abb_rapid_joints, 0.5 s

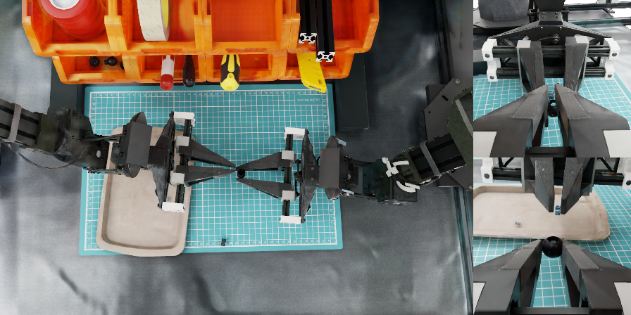R joints 22 30 54 29 -79 -4, -66 -44 65, 10 99 -9, 99 -10 2, 13. L joints -7 28 45 0 -71 0, -61 -16 97, -13 -99 -2, -99 13 1, 2. Camera -176 -5 800, 18 -4 -98, -3 -100 3
T_ROB_R: MoveAbsJ [22.0,30.4,53.6,28.5,-79.5,-4.1], vmax, fine, tool0;
T_ROB_R: g_MoveTo 13.2;
T_ROB_L: MoveAbsJ [-7.3,27.7,44.8,-0.5,-70.9,0.4], vmax, fine, tool0;
T_ROB_L: g_MoveTo 2.1;

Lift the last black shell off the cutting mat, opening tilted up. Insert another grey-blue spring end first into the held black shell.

T_ROB_R: MoveAbsJ [21.6,33.7,51.1,29.7,-85.5,-2.5], vmax, fine, tool0;
T_ROB_R: g_MoveTo 0.0;
T_ROB_L: MoveAbsJ [-7.2,27.4,44.8,-0.4,-71.0,0.4], vmax, fine, tool0;
T_ROB_L: g_MoveTo 0.0;
